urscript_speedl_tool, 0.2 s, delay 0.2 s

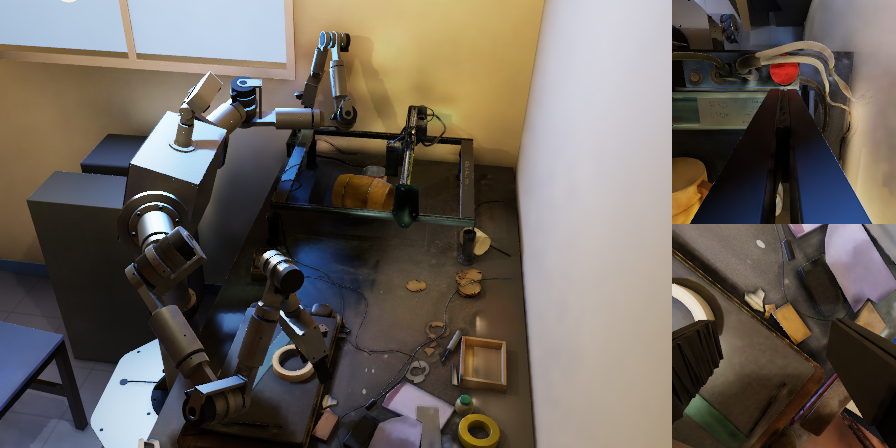R -45 1101 1059, 26 96 1, 49 -13 -86, 72. L -105 1051 2199, -23 97 4, 16 0 99, 0. Camera 1265, 0 56 83, 100 0 0

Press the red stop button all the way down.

speedl(in_tool([0.000, 0.000, 0.000, 0.00, 0.00, 0.00]), a=5) # right
rq_move(1) # right
speedl(in_tool([0.019, -0.001, 0.023, 0.00, 0.00, 0.00]), a=5) # left
rq_move(255) # left
